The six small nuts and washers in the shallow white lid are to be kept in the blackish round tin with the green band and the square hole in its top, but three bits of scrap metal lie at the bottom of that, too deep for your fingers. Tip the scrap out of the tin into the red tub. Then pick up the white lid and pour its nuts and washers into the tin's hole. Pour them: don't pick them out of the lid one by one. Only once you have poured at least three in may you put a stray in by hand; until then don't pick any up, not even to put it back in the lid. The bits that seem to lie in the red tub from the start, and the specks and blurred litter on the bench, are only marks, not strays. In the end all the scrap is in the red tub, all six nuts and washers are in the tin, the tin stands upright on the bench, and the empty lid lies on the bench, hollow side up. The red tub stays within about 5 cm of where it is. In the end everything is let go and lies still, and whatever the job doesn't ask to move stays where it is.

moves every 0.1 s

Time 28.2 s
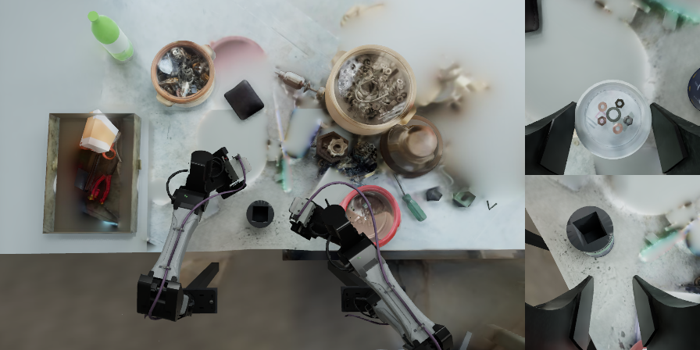C585 R527779246429560537549505587042 L480800282558571539546510412080

R550497490499523495500 L515477464498523503490
R551497489499524495500 L515478461497524503490
R549500488498522494500 L513478463497522502490
R551500487498523494500 L513477463497523502490
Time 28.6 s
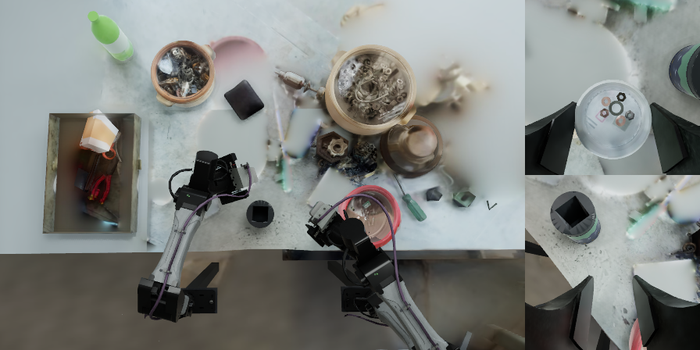C585 R538776244437560549564505576042 L483797276560575527529511405080

R553501486498524494500 L513478461496524502490
R550504486497522494500 L513480462495522502490
R552503485497523494500 L512483461494523502490
R553503485497524493500 L511487459493523503490
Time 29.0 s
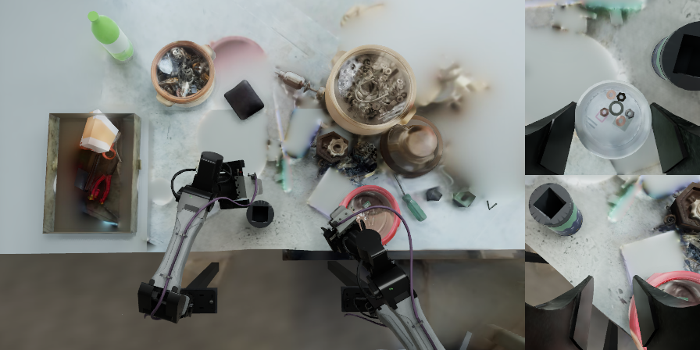C585 R550775241448561559578506563042 L486791270561578516510513401080

R551505485497522493500 L510491461492521503490
R552504483497523493500 L509495461491522504490
R554505482497523493500 L509498461489523505490
R551505482496522493500 L507499463489521504490
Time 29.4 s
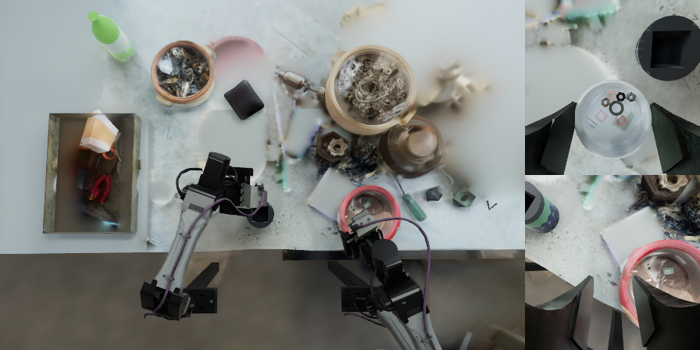C585 R563773238461563568589505546042 L489788265558581504491512401080

R552505481496522494500 L506498464490521505490
R553505480496523494500 L504497463490522506490
R549504481496521494500 L504496466490520506490
R550503479496521493500 L502499468491519508490
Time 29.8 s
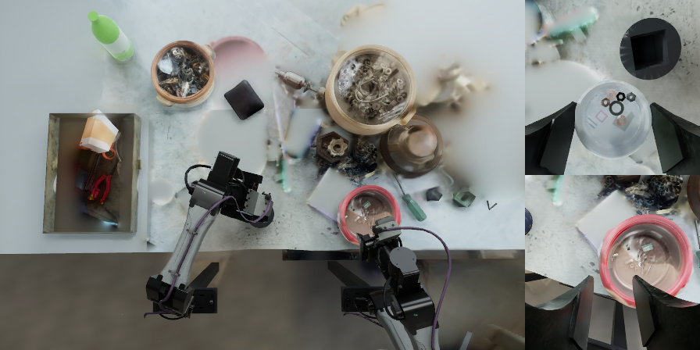C585 R576773234476565572596505527042 L492786261554583492472509404080

R548504480496520494500 L498501469492517510490
R546502480497520494500 L497502472493515511490
R533500483498514494500 L495502475493511510490
R519506486498507494500 L494505478495511513490
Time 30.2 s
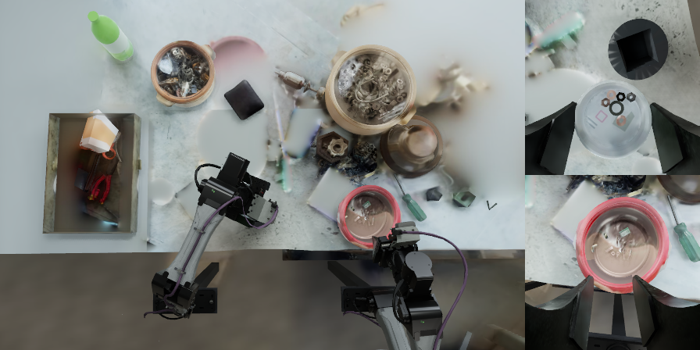C585 R586774231489567573599505511042 L494786258547587486460507409080

R512512489499504495500 L494508480497511516490
R511511491499503495500 L496512482500512518490
R511508492500503495500 L495514483500511519490
R510502495501503495500 L492513485500508516490
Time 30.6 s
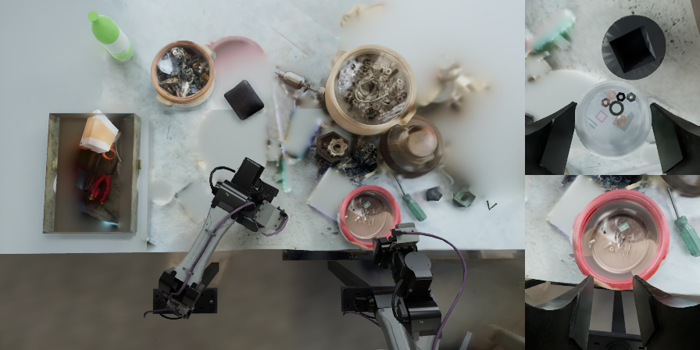C585 R587776230490568572599505510042 L496788257534593487450506413080

R509501495501502495500 L490513487499506514490
R509501495501502495500 L490513488499506513490
R509501495501502495500 L491515488499506512490
R509501495501502495500 L493517487498506512490
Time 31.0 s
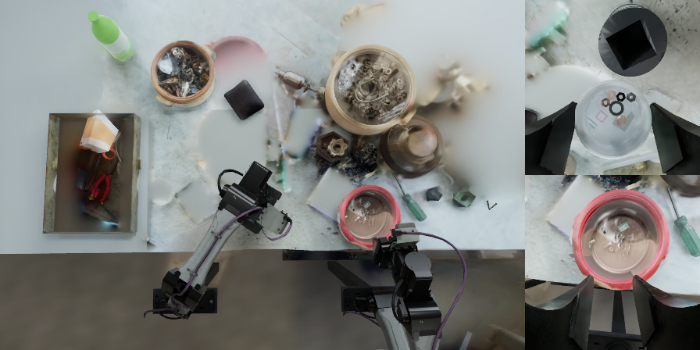C585 R587776230490568573599505509042 L495790257526596490446505416080

R509501495501502495500 L493519488498506512490
R508501495500502495500 L493515489498505510490
R507502496500502496500 L492513489497503508490
R504503497499501497500 L492510489496502506490
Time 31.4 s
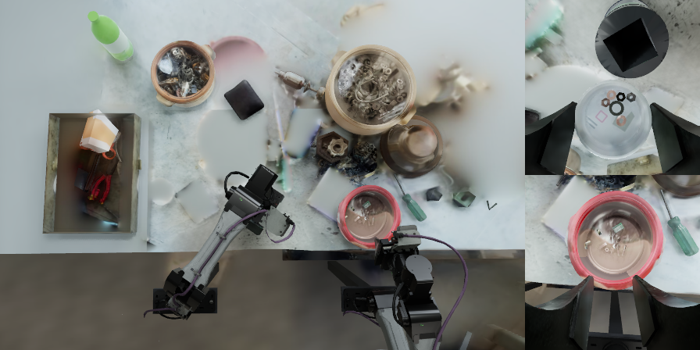C585 R588776229493567574600502508042 L496791257521598492444505417080

R503504497 L492509489495502505490
R502503497 L492509488495502505490
R501503497 L492509488495502505490
R501502498 L492509488495502505490
R501502498 L492509487494502505490
R501502498 L492509487494502505490
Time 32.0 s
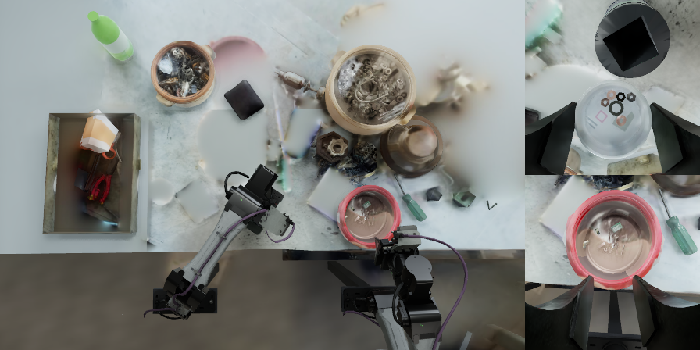C585 R589776229494567574600501507042 L495792257520598492444505417080

R501502498 L493507488495502504490
R501502498 L493506488495502504490
R501502498 L493506488495502504490
R501502498 L494505489495502504490
